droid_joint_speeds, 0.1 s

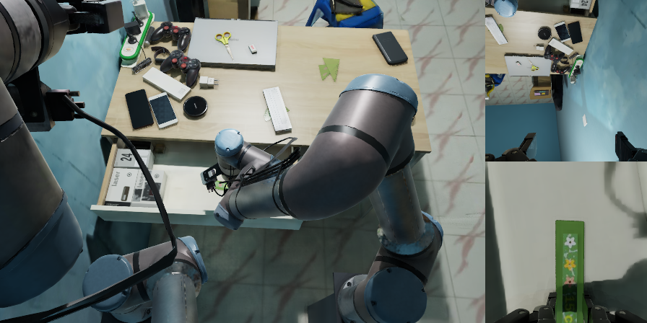R joints -29 -121 -121 -28 90 -18, 360 67 -79, 0 0 -100, -98 18 0, 31. L joints -70 -45 -81 -89 84 13, 247 229 724, 81 19 -56, -15 98 12, 87. Camera -84 -6 997, 45 4 -89, 5 -100 -2

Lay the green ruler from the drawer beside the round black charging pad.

[0.00, 0.22, 0.02, -0.24, 0.00, 0.00, 0.99, 0.00, 0.00, 0.00, 0.00, 0.00, 0.00, 0.01]
